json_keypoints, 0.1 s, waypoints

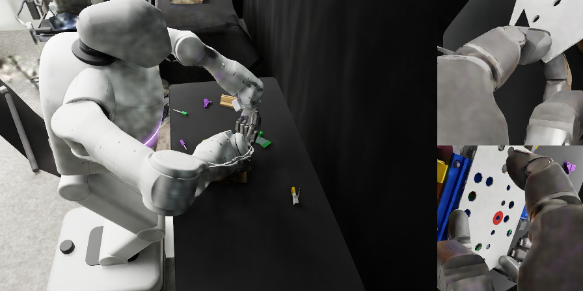R 371 -66 171, -47 45 -76, -83 7 55, 47, tips -51 -67 200, -48 -125 200, -24 -78 97, -5 -82 91, 16 -87 80. L 479 42 127, -43 -90 -12, 1 13 -99, 0, tips -38 91 188, -39 96 188, -25 77 99, -5 79 94, 14 83 85. Camera 259 -829 1058, 8 68 -73, 99 -12 0
{"right": {"points": [427.5, -120.3, 261.8, 399.1, -68.5, 152.0, 343.2, -63.8, 189.3], "thumb": [-51.2, -67.4, 199.6], "index": [-48.2, -124.6, 200.4], "middle": [-24.3, -77.8, 96.6], "ring": [-4.5, -81.7, 91.4], "little": [16.2, -87.3, 80.5]}, "left": {"points": [530.2, 149.1, 142.3, 479.1, 42.9, 117.5, 478.9, 40.3, 137.3], "thumb": [-37.8, 90.6, 188.3], "index": [-39.3, 95.7, 188.5], "middle": [-25.3, 76.8, 99.4], "ring": [-5.3, 79.2, 94.0], "little": [13.7, 82.8, 84.6]}}

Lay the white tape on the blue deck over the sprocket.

{"right": {"points": [426.4, -120.9, 261.8, 400.1, -67.9, 151.8, 342.0, -63.5, 189.7], "thumb": [-50.8, -68.3, 199.4], "index": [-47.6, -123.1, 200.1], "little": [16.2, -87.4, 80.4]}, "left": {"points": [529.5, 148.8, 143.7, 478.3, 42.6, 119.1, 478.1, 40.0, 138.9], "thumb": [-38.4, 89.3, 189.2], "index": [-39.5, 96.3, 188.8]}}
